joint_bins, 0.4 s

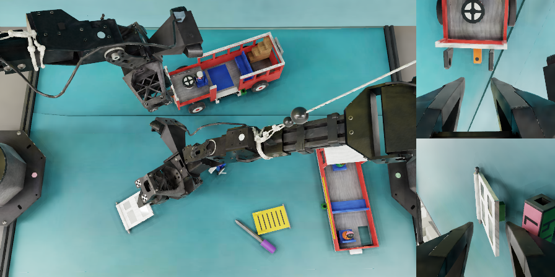R joints -2 39 2 91 24 -19, -50 143 36, -36 71 -60, 26 -54 -80, 28. L joints 24 1 22 5 52 1, 173 110 151, 17 -22 -96, -93 -36 -9, 22. Camera -149 8 809, 29 1 -96, 0 -100 -1

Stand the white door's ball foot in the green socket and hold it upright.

128 128 127 127 127 129 0 128 128 128 128 128 128 89
